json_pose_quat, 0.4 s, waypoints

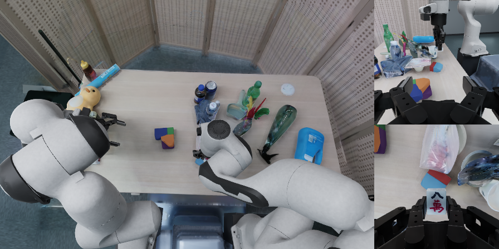R 283 -26 144, -1 1 -100, 20 -98 -1, 30. L 330 340 214, -10 -96 -27, -99 10 0, 80. Camera 39 54 1104, 37 2 -93, 8 -100 1
{"right": {"position": [0.283, -0.026, 0.144], "rotation": [0.005, -0.995, -0.098, 0.002], "gripper": 0.030}, "left": {"position": [0.330, 0.340, 0.214], "rotation": [0.449, 0.535, -0.592, 0.403], "gripper": 0.080}}

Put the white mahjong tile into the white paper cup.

{"right": {"position": [0.298, -0.133, 0.141], "rotation": [0.003, -0.993, -0.114, 0.002], "gripper": 0.000}}
